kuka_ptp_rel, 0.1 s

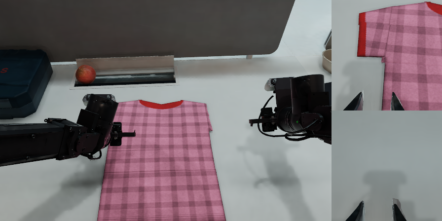R joints 1 90 54 -7 1 -2, 431 -305 95, 70 -2 -72, 1 -100 4, 31. L joints -29 102 61 -6 -23 -17, 432 150 64, 71 5 -71, 1 -100 -7, 31. Camera -32 9 606, 71 -4 -71, -6 -100 0

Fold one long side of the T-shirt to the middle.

R: GRIP(32.3)
L: PTP_REL {A1 0.49, A2 1.74, A3 0.56, A4 1.65, A5 1.03, A6 0.78}
L: GRIP(32.0)
